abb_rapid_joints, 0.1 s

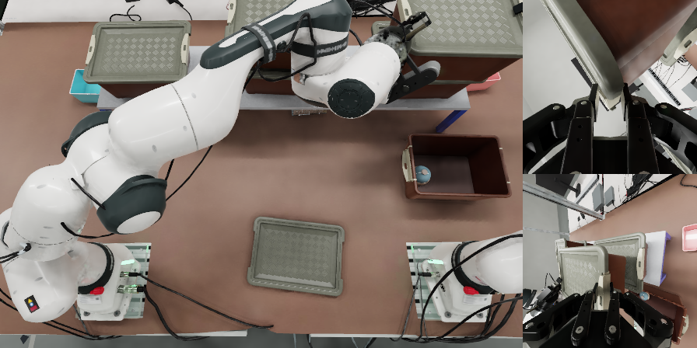R joints 14 8 -41 -93 47 77 -27, 546 -560 458, 1 73 -69, 0 -69 -73, 27. L joints -59 42 -3 -58 65 151 48, 493 -278 478, 77 -52 -37, 1 59 -81, 26. Camera -43 32 1036, 32 2 -95, 0 -100 -3
T_ROB_R: MoveAbsJ [13.8,7.8,-41.3,-93.4,46.5,77.3,-27.4], vmax, fine, tool0;
T_ROB_R: g_MoveTo 26.7;
T_ROB_L: MoveAbsJ [-59.1,42.3,-3.0,-57.8,64.7,150.6,48.4], vmax, fine, tool0;
T_ROB_L: g_MoveTo 26.2;

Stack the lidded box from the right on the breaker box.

T_ROB_R: MoveAbsJ [10.8,14.6,-41.3,-86.6,51.6,73.1,-28.3], vmax, fine, tool0;
T_ROB_R: g_MoveTo 0.0;
T_ROB_L: MoveAbsJ [-57.2,49.2,-4.5,-49.3,61.4,150.7,53.8], vmax, fine, tool0;
T_ROB_L: g_MoveTo 0.0;
